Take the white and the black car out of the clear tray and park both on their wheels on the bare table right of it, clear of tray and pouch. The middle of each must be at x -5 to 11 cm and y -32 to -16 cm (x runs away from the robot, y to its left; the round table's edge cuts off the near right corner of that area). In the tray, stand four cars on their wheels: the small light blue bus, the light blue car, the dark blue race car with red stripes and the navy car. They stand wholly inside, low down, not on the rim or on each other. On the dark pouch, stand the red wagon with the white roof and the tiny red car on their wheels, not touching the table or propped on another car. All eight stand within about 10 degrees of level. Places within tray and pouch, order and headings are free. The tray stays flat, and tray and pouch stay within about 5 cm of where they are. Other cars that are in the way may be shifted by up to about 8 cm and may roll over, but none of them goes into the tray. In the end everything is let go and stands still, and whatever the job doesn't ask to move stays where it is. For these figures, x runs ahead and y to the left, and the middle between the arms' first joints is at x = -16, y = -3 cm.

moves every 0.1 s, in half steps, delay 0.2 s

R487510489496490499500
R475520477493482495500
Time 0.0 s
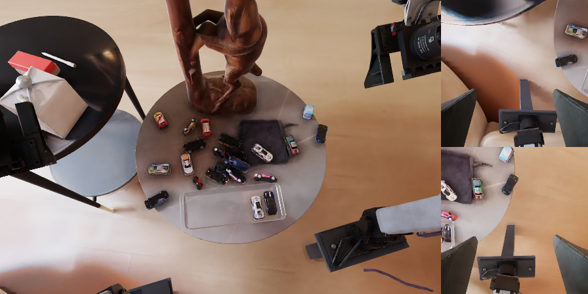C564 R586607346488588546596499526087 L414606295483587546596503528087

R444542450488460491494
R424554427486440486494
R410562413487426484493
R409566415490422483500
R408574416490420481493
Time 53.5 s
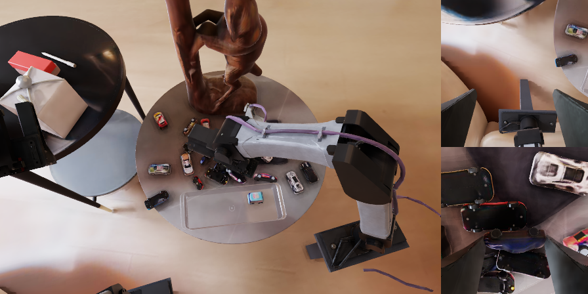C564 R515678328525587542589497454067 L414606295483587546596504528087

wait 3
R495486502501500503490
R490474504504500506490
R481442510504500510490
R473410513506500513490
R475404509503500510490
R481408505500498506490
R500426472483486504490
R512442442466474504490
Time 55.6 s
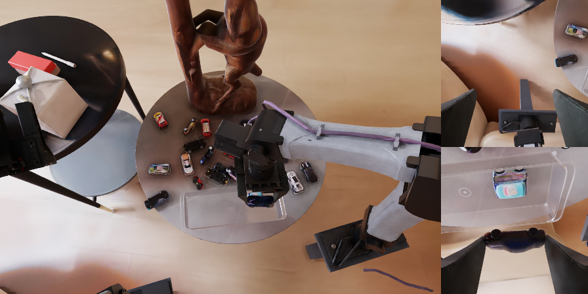C564 R525664296506599491600494508067 L414606295483587546596504528087

R508512484492494503490
R507506488495496502490
R507502488495496502490
R504502489495498502490
R504502489495498502490
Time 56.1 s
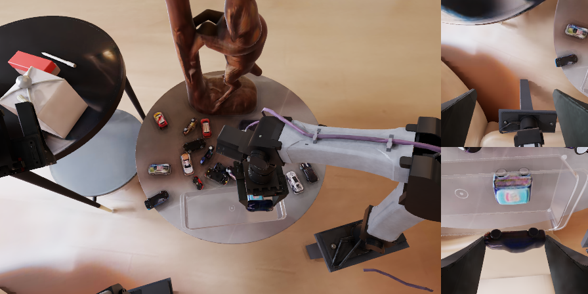C564 R525668294505599489599497512067 L414606295483587546596504528087

R506502490495498502490
R504498491
R502496494
R499494497
R500496500
hold
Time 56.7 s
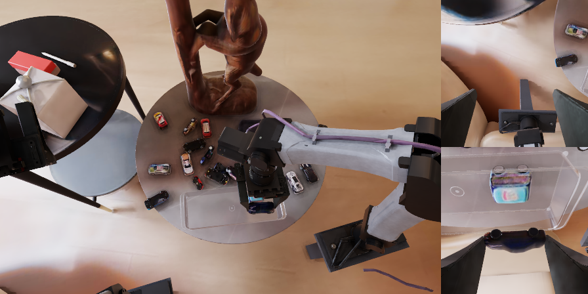C564 R526669293505599486599497512067 L414606295483587546596504528087

hold
hold
hold
R500508500
R498516499
R501536498503500499490
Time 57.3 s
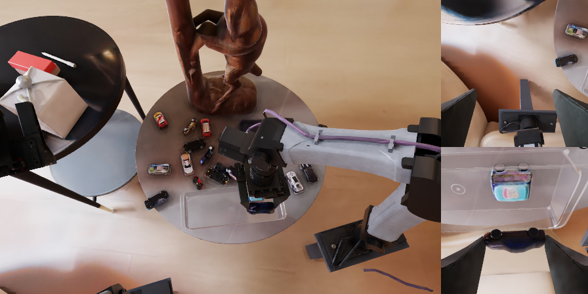C564 R526668293504599486599498513067 L414606295483587546596504528087

R501552496
R504558495
R507560494498500493490
R507552494497500490490
R509542493497500490490
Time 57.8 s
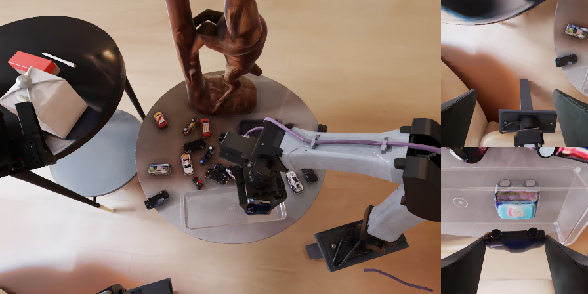C564 R525675293499599489599502513067 L414606295483587546596504528087

R507528494498500493490
R507522494498500493490
R507518494499500491490
R504516495498502493490
R503516497498502493490
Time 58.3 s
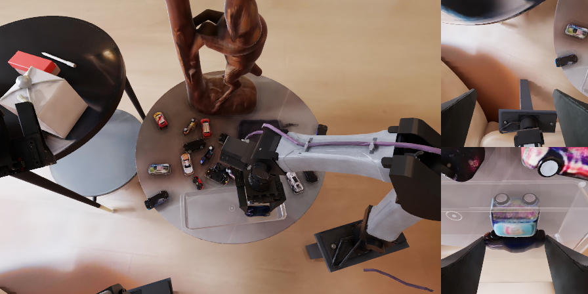C564 R525679293500599488599501513067 L414606295483587546596504528087

R503516497498502493490
R503514497498502493490
R501508498
hold
hold
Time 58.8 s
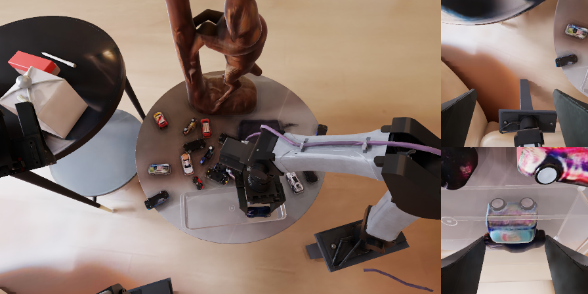C564 R526681293503599487599499512067 L414606295483587546596504528087

hold
hold
hold
hold
hold
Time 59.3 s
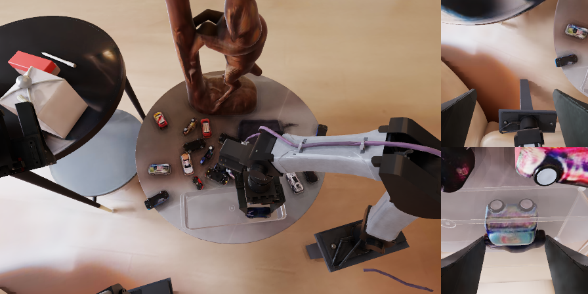C564 R526681292503599487599498512067 L414606295483587546596504528087

R497498501502500501514
R497498503502500501513
R497498501499500502512
R497498503
hold
hold
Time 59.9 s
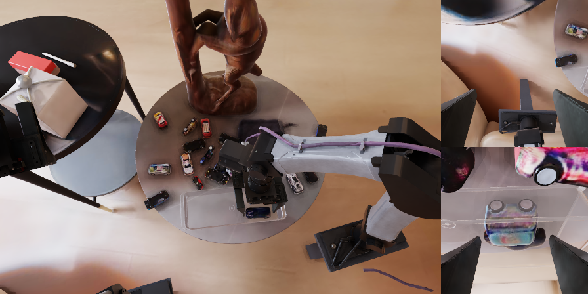C564 R526681292504599488599498512079 L414606295483587546596504528087

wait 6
R493490502501498503500
R487480506504498506500
R479450511505498509500
R480424513506500511500
R480412513505500509500
R486408509504498506500
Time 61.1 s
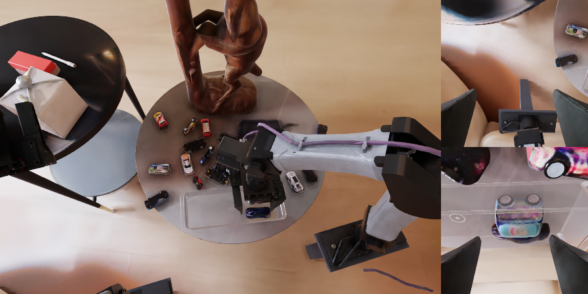C564 R524677293503599488599499512079 L414606295483587546596504528087

R479428526511496504495
R472448545521492506495
R454462583545486511485
R446474614565482511488
R439484637578484509481
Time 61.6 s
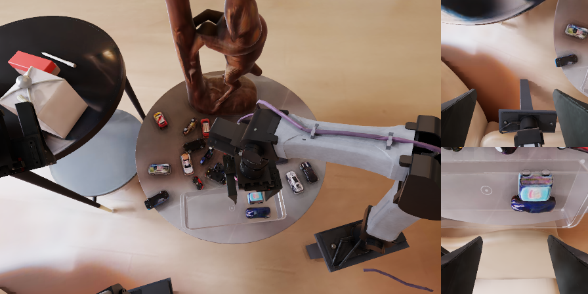C564 R518662298498600494599502513072 L414606295483587546596504528087

R441486649586486506487
R444490652587492502484
R447492651589498499491
R451494646584506494493
R457498640581512491500
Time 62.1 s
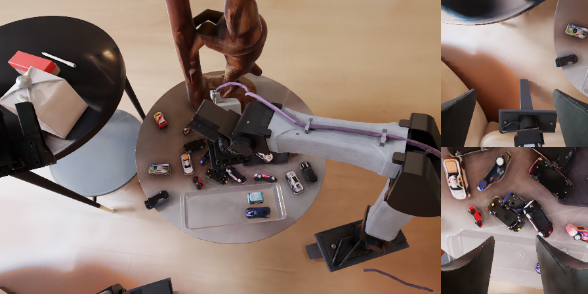C564 R501658324482590540597509523045 L414606295483587546596504528087

R470506619566514490500
R485512597552514488500
R500522571535512488500
R507528552521508489500
R513526537513506490500
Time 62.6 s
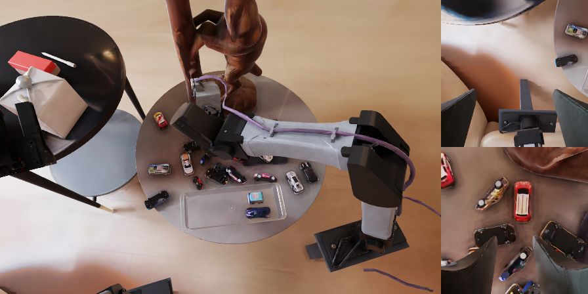C564 R489661347482565574598502521041 L414606295483587546596504528087

R516522530507506492500
R519514523507506494500
R517508517507504494500
R518508514505504493500
R519510512503506493500
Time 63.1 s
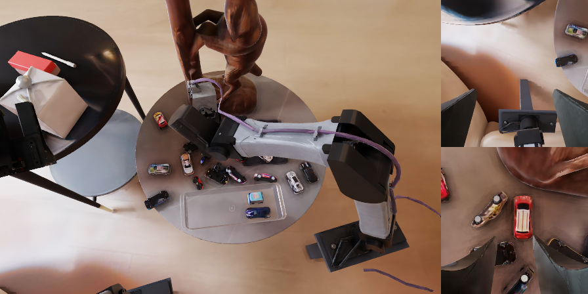C564 R487665351484560578598500520041 L414606295483587546596504528087

R519510512502506494500
R519508512504506495500
R518506509504504495500
R513508505
R511510500
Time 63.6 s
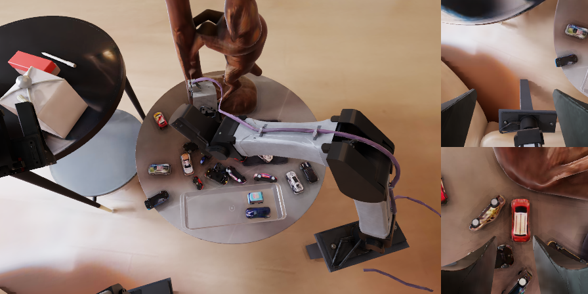C564 R488665352485560579598499519041 L414606295483587546596504528087

R507508498
R505506498
R503504499
hold
hold
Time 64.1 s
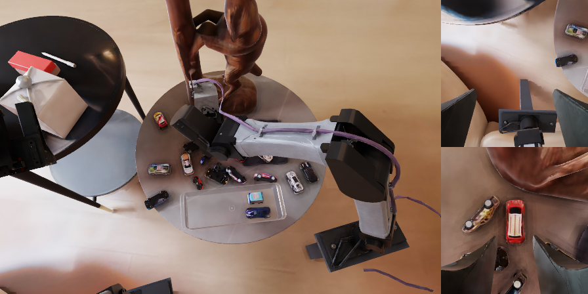C564 R490666353487559580598496518041 L414606295483587546596504528087

hold
R499508504
R499516508
R498538516
R498560521
R500568522495498496500
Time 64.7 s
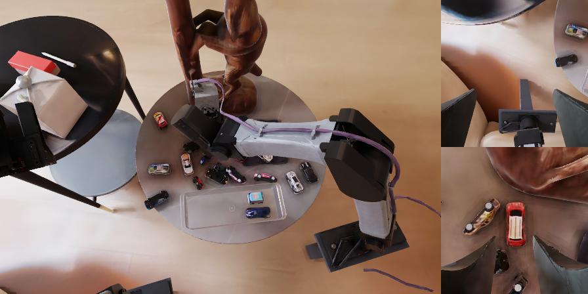C564 R489666354486558580598498518041 L414606295483587546596504528087

R501564520495496496500
R496544511494496498500
R494530504496496499500
R492516499
R491508496
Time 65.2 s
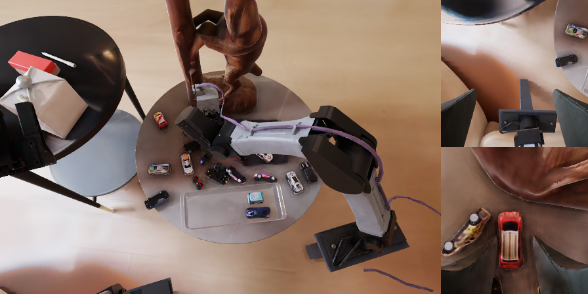C564 R490677359488558580598496517041 L414606295483587546596504528087

R493504497
R493506495
R493506495
R493506495
R493504495
R494504498
R496502499
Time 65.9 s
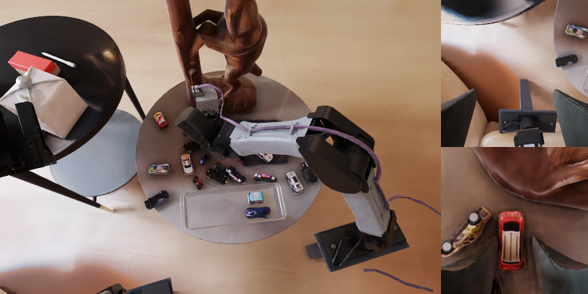C564 R489678359488559580598496518041 L414606295483587546596504528087

hold
hold
R497496501
hold
R497496501
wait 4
R497498501500500500460
R497498501500500500460
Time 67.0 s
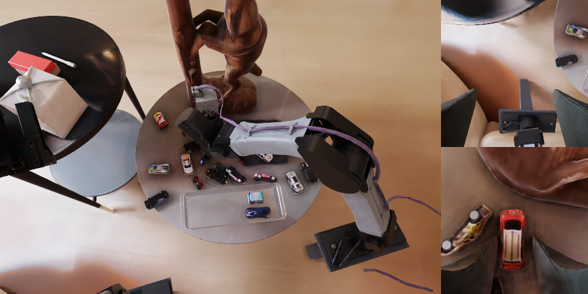C564 R489679359487559579598497519041 L414606295483587546596504528087

R497498501500500500474
R497498501500500500474
R497496501500500500474
hold
hold
hold
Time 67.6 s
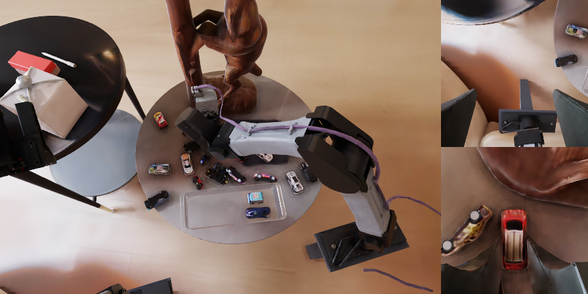C564 R489679359487560579598496519027 L414606295483587546596504528087

hold
R495484502503500503490 L513508494498498499500
R490470504504500506490 L525518486497496497500
R484438502505500509490 L558542473495490496500
R480406501506500511490 L581558463495486496500
R484396496505500509490 L597574461495478496500
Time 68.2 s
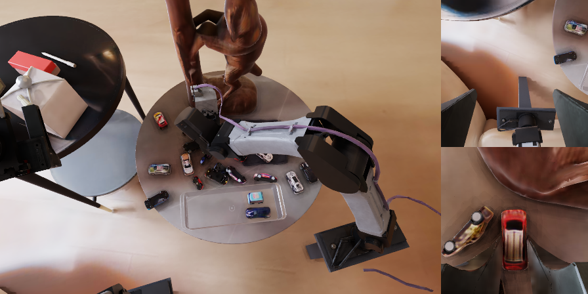C564 R489678359487559579598496519027 L417609294485588544596503528087

R490388494503500508490 L595586467495472496500
R510392487503504508490 L588600479496468499500
R529402475503504508490 L580606489498466499500
R563410460504506510490 L572610503501464503500
R594420447504510510490 L567614511505464504500
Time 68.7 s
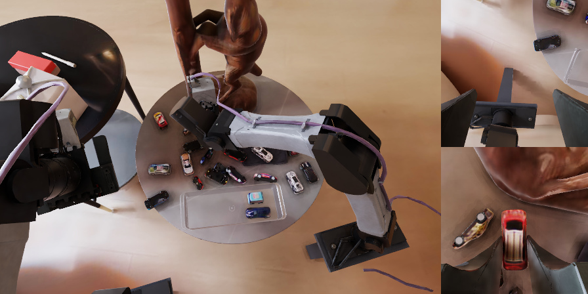C564 R490668358490562578598492519027 L439627289484591539595502532087

R625436444502512507490 L559616519509466506500
R636448450500514506490 L553616523509468506500
R646462463500516506490 L535604525506472507500
R653472479500518506490 L519594518504476506500
R652490498499518504490 L501574513502482505500
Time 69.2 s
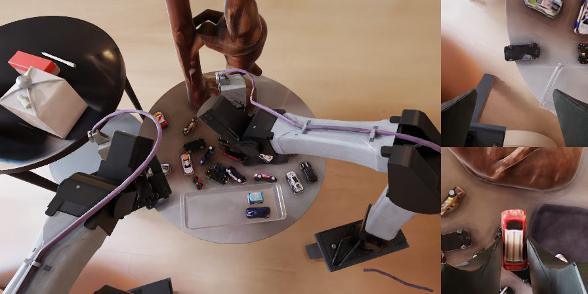C564 R509655349491562578599494516027 L455650293478589541590502544087

R642504507499514504490 L491562507500488504500
R607522508497508503490 L488546504500494504500
R578536505 L487536499498496506500
R543546495 L491522496498498506500
R526554489 L491514496498498506500
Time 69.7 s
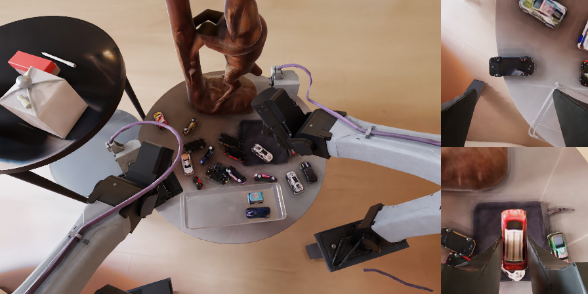C564 R537654351499562578600498503027 L457664296475587542587501550087

R514544486 L491510496
R515538489 L491510496
R515530489 L493510497
R518526488 L493510497
R517522490 L493506497
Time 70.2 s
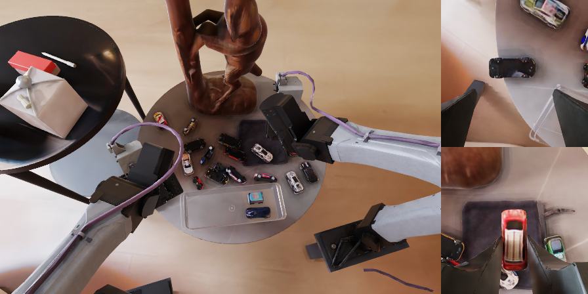C564 R539660351497562578600499505027 L457665296474587541586502550087

R515520489 L494504498
R515520489
R515520489
R512514492
R508504497
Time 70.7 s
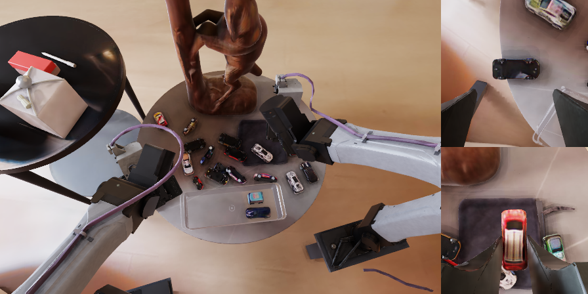C564 R539662350497563578600497505027 L456666296473587541586503551087

hold
hold
R500494500
R499494502
R499494502
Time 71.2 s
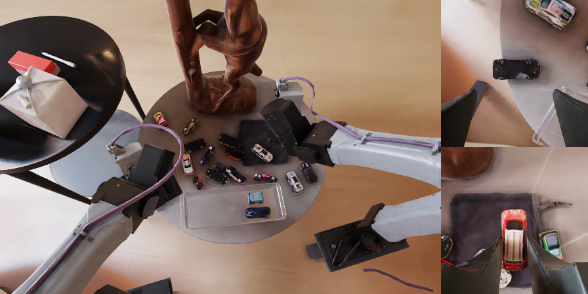C564 R541664350498564577600497505027 L456666296473587541586503551087

R500494500
R500496500
hold
hold
hold
R500508500 L499508502
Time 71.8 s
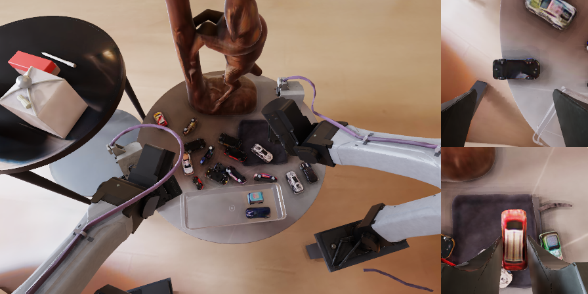C564 R541663350498563577600497505027 L456666296473587541586503551087

R500518500 L499514502
R500538500 L499530502
R501558498 L497542503
R504572495496502494490 L494550504
R507576492493502491490 L490552503
R507558494494502493490 L492546503
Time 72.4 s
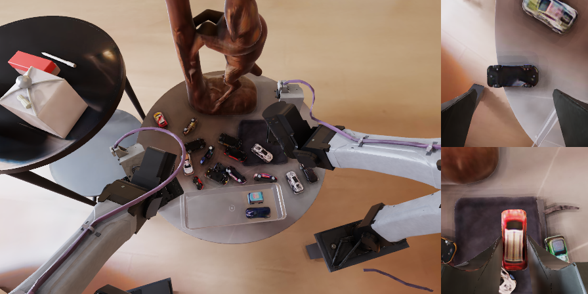C564 R540666350496561579600500505027 L456671297473587542586502551087

R503540497496502494490 L493538502
R503526497 L496526500
R503520497 L498516499
R503518497 L501508498
R503518499
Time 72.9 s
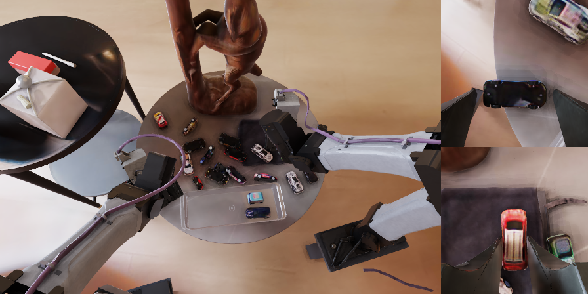C564 R540673350497562578600498505027 L455680299472587541585503552087

R503518497
R503514497
R501506498
hold
hold
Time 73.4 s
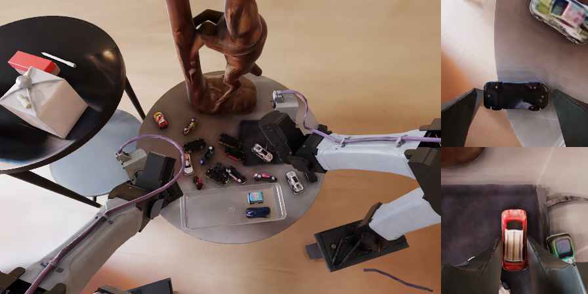C564 R541675350498563577600497505027 L454680298472587541586504552087

hold
hold
hold
R500500500502500501518 L500500500500498500460
R500500500500500500518 L500500500500498500460
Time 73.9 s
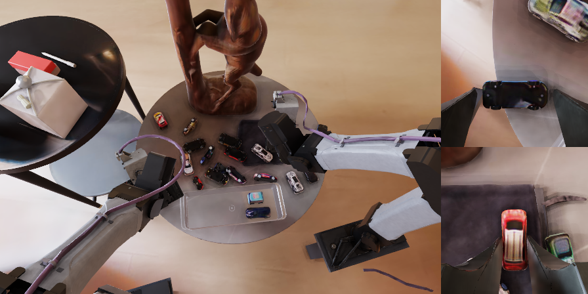C564 R541676350499563577600496504027 L455680298473587540586503551087

R500500500500500500515 L500498500500498500460
L500498500500498500460
L500498500500498500460
hold
hold
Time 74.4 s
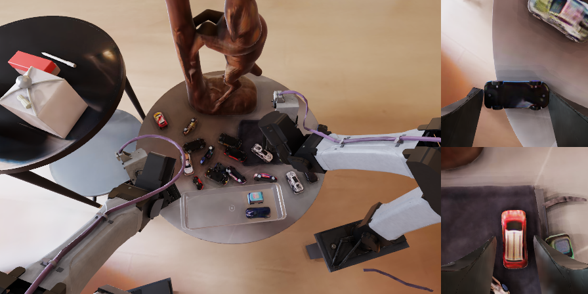C564 R541676350499563578600497504043 L455680298473587540586503551072

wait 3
R494488504501498503500 L501488509503500499490
R490476509504498506500 L505480515505500498490
R484446509506498507500 L508450524510500497490
R476416508509498510500 L511422537515500495490
R468398509508498512500 L511404539515500495490
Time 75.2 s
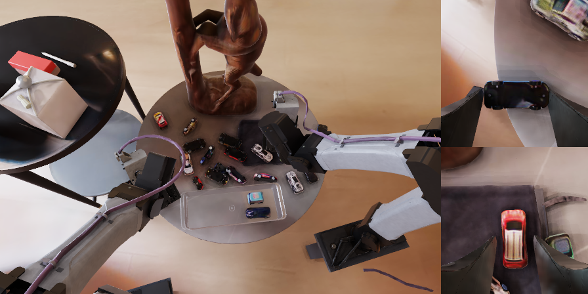C564 R542676350500563577600496504043 L454680298472588539586505551072

R462394509510498513500 L510400534514502497490
R458410481507488520500 L516420526509500488490
R455420456508480529500 L522440521508498480490
R444418420508464544508 L543452517510494452490
R442430387504454549508 L566454513515490429490
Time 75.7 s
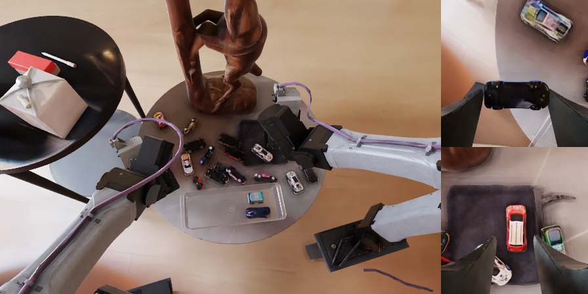C564 R539664347496564577600497507043 L456667300473588539585503552072

R436438369501446552509 L585450512516490410490
R433438364499442556505 L598452507516492399490
R435440360498438555506 L604462494507498395490
R436440358495436552500 L609464485499502394490
R439444362494438547500 L612456484496510395490
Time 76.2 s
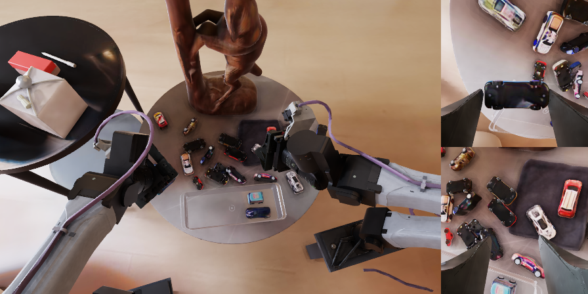C564 R529650325454551573589527537055 L465661304508588546572463559072

R442448365493438545500 L609450481494514395490
R447462395492450536500 L610448477488522394490
R451476423494460526500 L611452471479528395490
R454494458495474513500 L608454465471538398490
R454508482496482505500 L604450459467544403490
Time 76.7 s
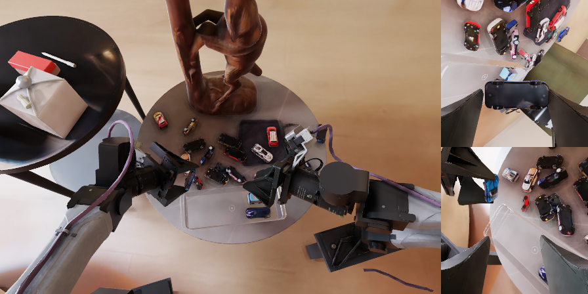C564 R517639302419531549558551563057 L483655306559566547537426556072

R462512493497488501500 L584454456468542423490
R470502495499490502500 L566462447468540440490
R481484495500492506500 L540470453476530463490
R487478495502494507500 L522480461481522477490
R489474496501494509500 L514486469490516487490
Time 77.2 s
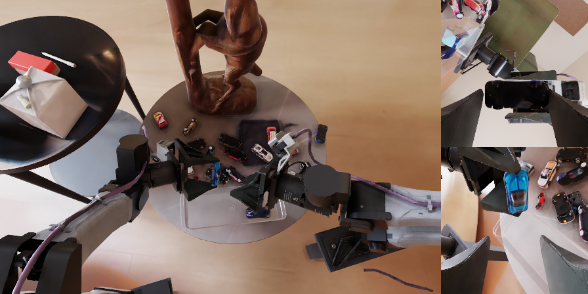C564 R510643299415532543553553566057 L498649306590532529509420560072

R489472496501494509500 L512490475497512492490
R491474496502494507500 L511492478498512493490
R491476496502494507500 L511494478500510494490
R492476499502496507500 L507496481501508496490
R494478500502498507500 L505500487
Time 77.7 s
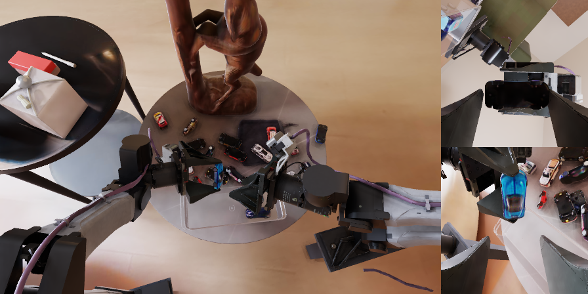C564 R509643299415532541552553567057 L500647304593528523507424565072

R495480502 L502498494
R495482502
R497488501
R500494500
hold
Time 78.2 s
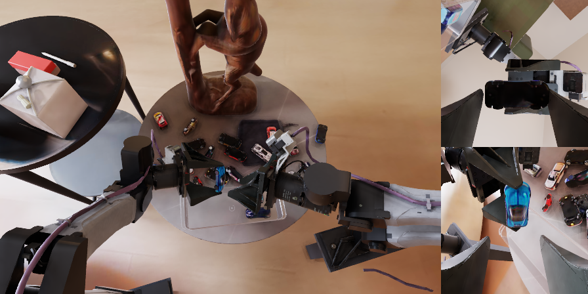C564 R508641299413529540550555567057 L500647302594526520507424565072

hold
hold
hold
hold
R496502505
R493504512
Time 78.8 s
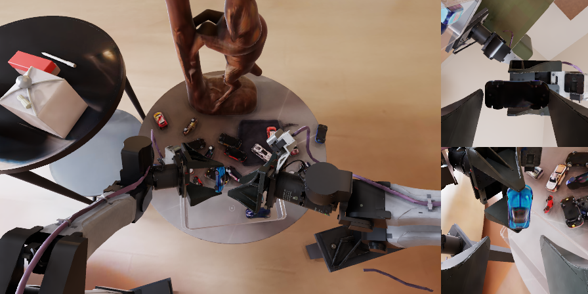C564 R508640299413529540549555567057 L500647302594526520507424565072

R480510522
R469516529
R463520524
R462520519500498496500
R471518512
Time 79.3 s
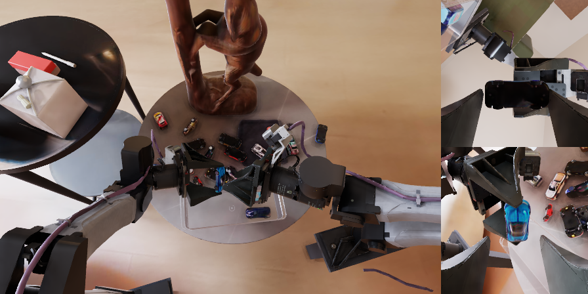C564 R505640302413527542549556567057 L500647302594526520508424564072

R479514509
R489510506
R494508504
R497508503
R499510504
